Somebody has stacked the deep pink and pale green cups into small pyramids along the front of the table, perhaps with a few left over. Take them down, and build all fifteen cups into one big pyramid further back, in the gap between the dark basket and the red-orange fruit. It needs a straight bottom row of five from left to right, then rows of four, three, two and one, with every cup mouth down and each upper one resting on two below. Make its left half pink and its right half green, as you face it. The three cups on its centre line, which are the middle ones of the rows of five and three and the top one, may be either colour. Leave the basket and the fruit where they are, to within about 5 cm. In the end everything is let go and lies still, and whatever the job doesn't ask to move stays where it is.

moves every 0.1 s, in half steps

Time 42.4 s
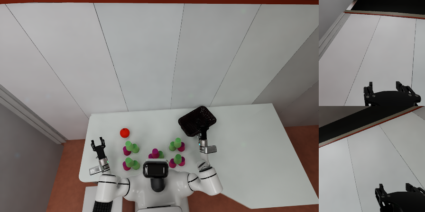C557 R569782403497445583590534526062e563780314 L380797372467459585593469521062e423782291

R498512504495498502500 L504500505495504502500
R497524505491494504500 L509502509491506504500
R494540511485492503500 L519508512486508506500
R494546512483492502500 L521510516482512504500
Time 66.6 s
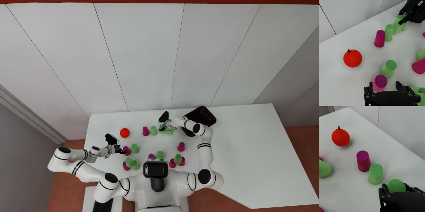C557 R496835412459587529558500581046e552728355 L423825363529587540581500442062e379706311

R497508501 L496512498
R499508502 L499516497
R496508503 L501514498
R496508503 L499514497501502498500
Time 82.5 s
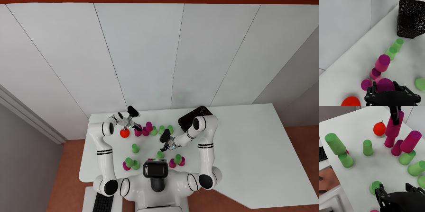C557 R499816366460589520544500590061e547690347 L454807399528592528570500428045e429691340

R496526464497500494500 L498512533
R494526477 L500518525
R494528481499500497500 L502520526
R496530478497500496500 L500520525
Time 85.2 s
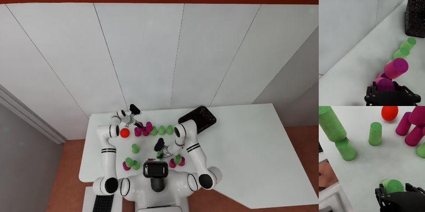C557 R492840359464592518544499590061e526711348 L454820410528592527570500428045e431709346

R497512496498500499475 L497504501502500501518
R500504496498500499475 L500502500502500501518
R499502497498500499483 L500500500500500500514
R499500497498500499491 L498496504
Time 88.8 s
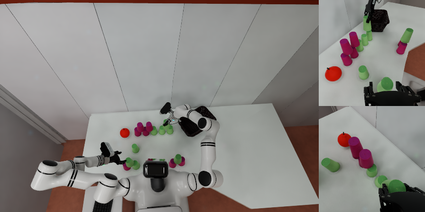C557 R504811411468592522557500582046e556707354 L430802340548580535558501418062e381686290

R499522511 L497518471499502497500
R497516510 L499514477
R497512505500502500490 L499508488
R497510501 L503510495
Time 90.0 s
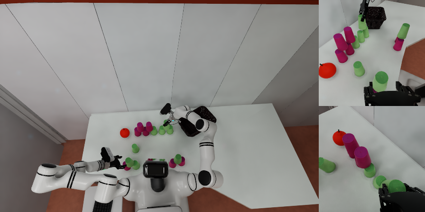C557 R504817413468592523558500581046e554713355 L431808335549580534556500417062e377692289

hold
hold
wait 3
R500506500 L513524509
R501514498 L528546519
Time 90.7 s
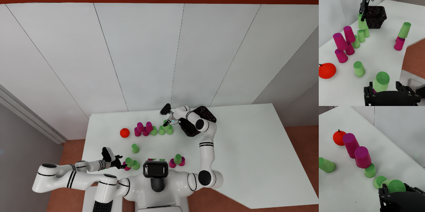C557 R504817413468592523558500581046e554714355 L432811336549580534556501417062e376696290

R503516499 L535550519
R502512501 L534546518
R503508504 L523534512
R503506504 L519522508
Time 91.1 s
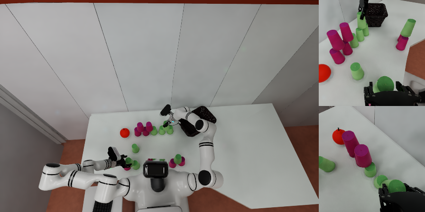C557 R504820413468592522558500581046e554715355 L438819339549580534556500417062e373708293

R503504504500502500517 L509510505501500498475
R501500503500502500517 L504502502501502498475
R501498503500502500514 L500500500500500500483
L500500500500500500491
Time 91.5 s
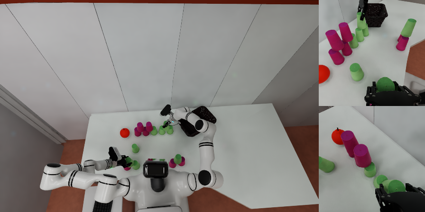C557 R504820413468592523559501581061e554716355 L438820340550580534556500417046e373709293

L500500500500500500492
L501500498500500500492
hold
R503492499 L504482502
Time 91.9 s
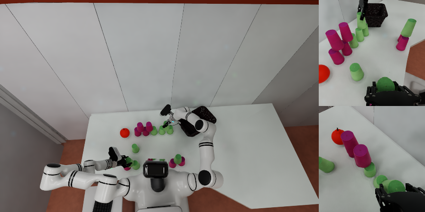C557 R504820413468592523559501581061e554715355 L439819340550580534556500417046e373709294

R504484497 L506464505
R505474494502496501500 L517456516500502500490
R509468491 L524456524500504500490
R513462484503496504500 L536458535502506501490
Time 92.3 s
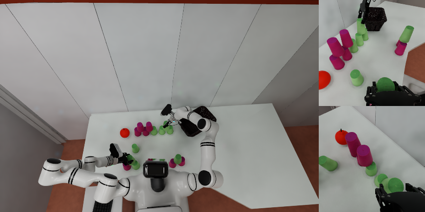C557 R505815410467592522557501582061e557710354 L442812343551580533555499417046e376702298

R516460479504494505500 L541462542502506501490
R523458469504492505500 L547470547502506501490
R525454466503492506500 L550476551502506501490
R528456460505492507500 L554480551
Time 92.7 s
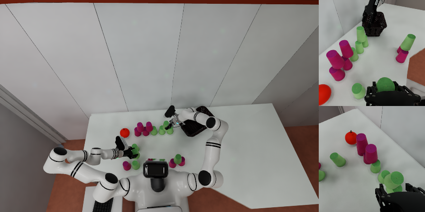C557 R508808404463590521553501585061e565703351 L450807351551580532553499415046e380697308

R531462458505492507500 L552484552502506501490
R532468451503492506500 L551488554
R533468454503492506500 L551488554
R533472450503490506500 L551490554
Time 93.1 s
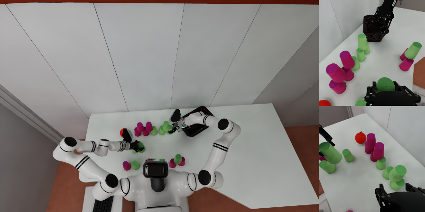C557 R514801392456588521545502589061e578695344 L461804363552580531552500414046e390695321

R533476450503492506500 L550494556500504500490
R535480446503492506500 L550496556
R533480445503492506500 L551496554
R534486443502492505500 L548498555
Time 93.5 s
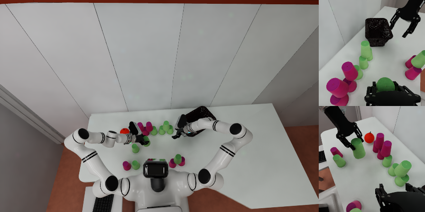C557 R520797381451585519538501592061e589693335 L470803375552580530551500414045e403693331

R534488443502490505500 L547500556
R533492441500492504500 L545502557
R535496437500492504500 L545504557
R531500437500490504500 L542506558
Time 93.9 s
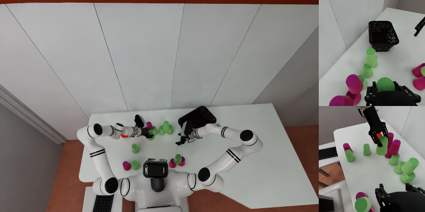C557 R525795369446583516530501596061e598692326 L478804387552580531551500414045e417693338

R535506437500492504500 L540506557500500500490
R532508435500490504500 L537510558
R532514435498490504500 L535514559502500501490
R526520437499490502500 L531520557502498501490
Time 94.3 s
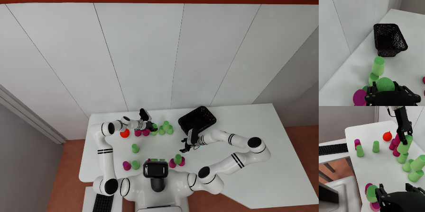C557 R531797356443581512520500598061e604693317 L484806401551580532553500415045e429698343

R522522441499492502500 L526522550
R513516462499494502500 L517516532500500500490
R509520473499496502500 L512518524498498499490
R504522475499494502500 L509522523
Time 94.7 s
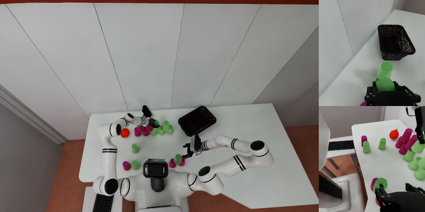C557 R534800349442581509516500599061e606695314 L487808408551579533554500416045e435704345

R502522474499494502500 L505524521499498502490
R501518480 L506520514
R500512487 L503512508
R497512492499498502500 L501514503
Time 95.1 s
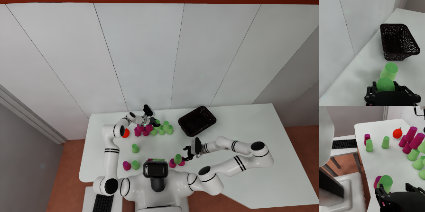C557 R534804345441580507513500599061e608697314 L489812412550580533555500416045e438709346

R497512494 L499516502
R496514495500496500500 L499516502
R496514495 L501516503500498500490
R496512498 L501516503
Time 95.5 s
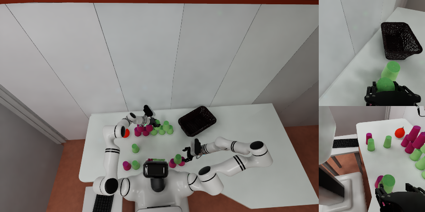C557 R533807345441580506511500599061e608700315 L488815412550580534555501417045e438712346

R497512496502498501500e507518499 L501514503
R499508497e506514497 L501508503
R501506498 L501504498
hold
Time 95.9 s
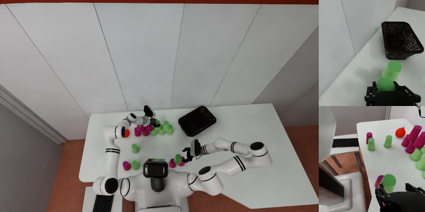C557 R533808344440580506510500599061e609702315 L489816413550580534556501417045e439713346

hold
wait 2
R482522500 L500508500
R465546502 L500516500
R456548502 L500518500
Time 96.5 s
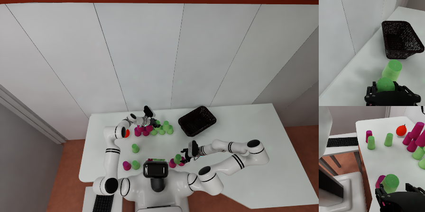C557 R530814344441580506511500599061e608706320 L489818413550580534556500417045e439715347

R459542505 L501514498
R469530504 L501508498
R478520504 L501506498
R490510502499500502475 L500504500500500500518
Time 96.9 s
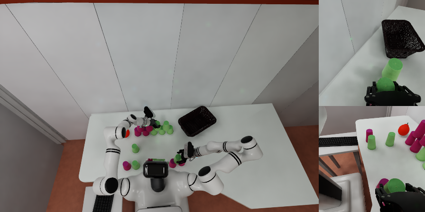C557 R524820345440580506510500599058e605711327 L489819412550580534556500417047e438716347

R497504501500500500475 L500502500500500500518
R498500499500500500483 L500502500500500500514
R499500497500500500491
R499500497500500500491
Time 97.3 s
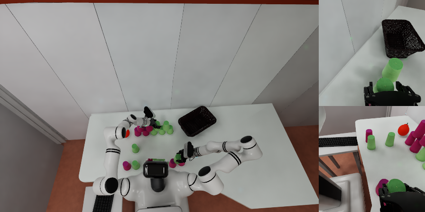C557 R524820345440580506511500599046e605712327 L488820412550580534556500417061e438716347

R501500498500500500491
hold
R500488500 L498492499
R499474502 L497484496
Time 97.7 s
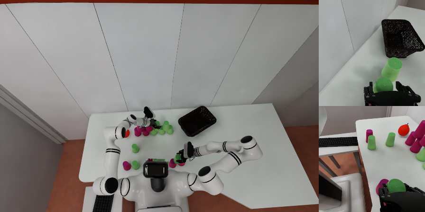C557 R524819345440580506510500599046e605711327 L488819412550580533556500417062e438715347

R497460514 L491474495
R495454522 L488468494501498498500
R493450530 L480466487501496498500
R491448534500502500490 L476464481
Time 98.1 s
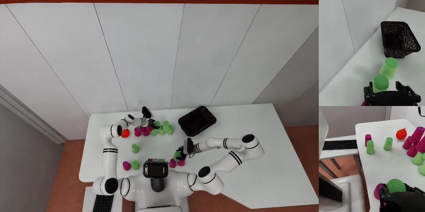C557 R523810348440580506511501599046e603704326 L486814408550580534557499418062e433708346

R490450540 L469464473503494499500
R488454544 L463464467503492499500
R488458545502502501490 L454470458501492498500
R486460544 L448474457501492498500
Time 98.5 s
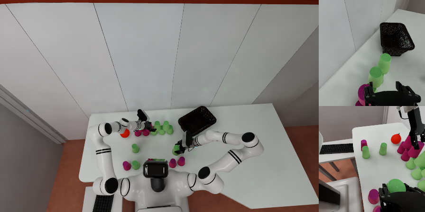C557 R521801356440580506512501599046e601699327 L479808400549579536559500419062e422700342

R487464543 L446480452501490498500
R484464544503502499490 L446484452500490500500
R481468544 L446490449500492500500
R479470543502502501490 L447492450503492499500
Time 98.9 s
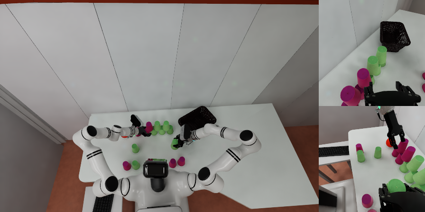C557 R518795365441580508514500599046e598696329 L469805389548578539563500422062e406698335

R479472545 L446496447501490498500
R479472545499502502490 L444500448500490500500
R476474546500504500490 L445502446500492500500
R474476545 L447504445500492500500
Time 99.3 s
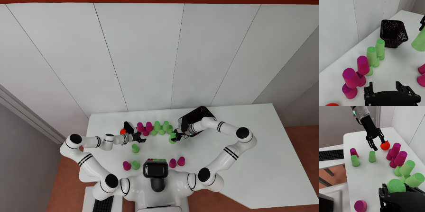C557 R514790374441580510516500599046e594696333 L460805378547578542566500425062e390701324

R474478545 L446508444499492502500
R475480548499502502490 L447508445499492502500
R471482546499504502490 L448510444500492500500
R471484546 L448512444500492500500
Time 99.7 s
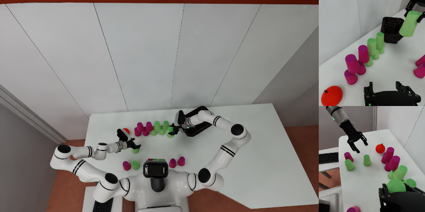C557 R510787384441580511518500598046e589697338 L451806367545578544570500428062e380704311

R472488544502502501490 L447518441499492502500
R471490546502504501490 L449518442499492502500
R471492546499504502490 L452520441497492501500
R471494546 L452520441497492501500
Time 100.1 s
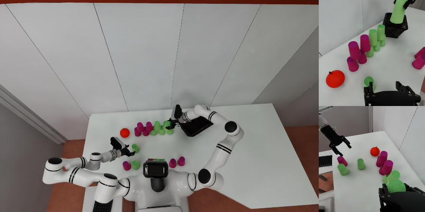C557 R506785393441580513521500598046e584698342 L442809357543578546573500432062e374707299

R471498543499504502490 L454522442499492502500
R466500543 L455526440499492502500
R468506544500504500490 L456530441497492501500
R469510542 L461532441496492498500
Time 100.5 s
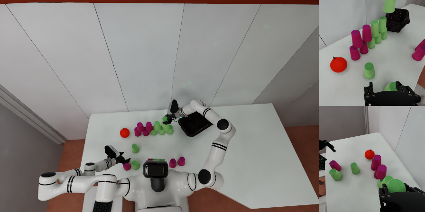C557 R501786404442580515524500597046e576703348 L432815344539579548576501436062e372710282

R471518539500504500490 L462534444498492499500
R472520533 L468534449497494501500
R479516518 L479524467
R486516513499502502490 L485522476498496499500
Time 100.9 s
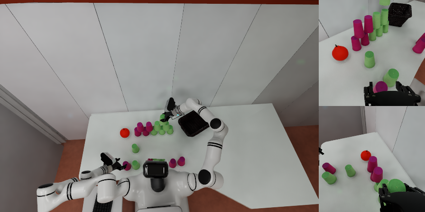C557 R497789410442580516526500597046e569708351 L426821336537579548579500438062e373713271

R487516511 L488524480
R489516512 L490524481500496500500
R491514509 L492518485
R494508503 L497512489
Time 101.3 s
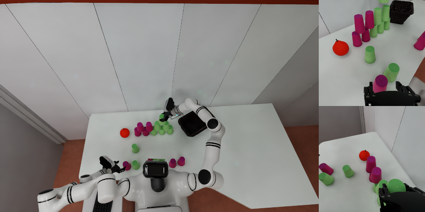C557 R496792412442580516527500596046e567711353 L424825333536579549580501440062e373716267

R495506502 L497510496498498499500
R495506502 L501510498
R495508502 L501514498
R495508504 L501514498
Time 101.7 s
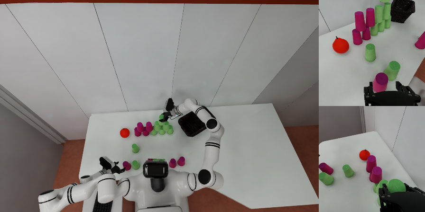C557 R495794412442580516526500596046e566712353 L424827332536580549581500441062e373719266

R495508504500502500490 L503512499500498500500
R496508503 L503512499
R497504501 L501508498
L501504498
